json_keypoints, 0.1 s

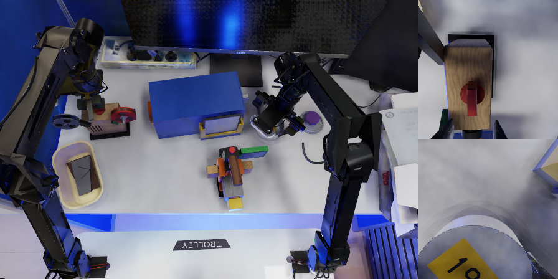R 376 -213 32, -19 19 -96, 71 70 0, 78. L 396 263 156, 7 14 -99, 99 12 8, 32. Camera 7 -2 856, 37 -3 -93, -2 -100 3
{"right": {"points": [398.2, -235.6, 148.2, 340.8, -247.5, 32.6, 410.5, -178.8, 32.4]}, "left": {"points": [388.5, 247.0, 274.9, 421.9, 266.6, 158.4, 370.7, 260.2, 154.2]}}

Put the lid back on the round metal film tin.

{"right": {"points": [400.8, -269.3, 169.6, 359.1, -264.2, 53.7, 402.3, -226.7, 53.9]}, "left": {"points": [388.3, 247.1, 275.1, 421.6, 266.5, 158.6, 371.0, 260.2, 154.3]}}
